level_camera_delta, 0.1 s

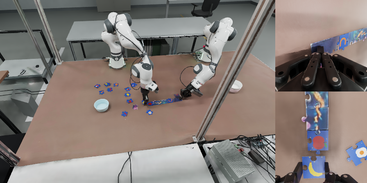R 61 954 902, 0 100 -2, 20 -2 -98, 44. L 377 971 958, -56 82 -8, -82 -57 -11, 0. Camera 987, 0 68 73, 100 0 0

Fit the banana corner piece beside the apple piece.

R506509494502501501460 L499505500500500500499
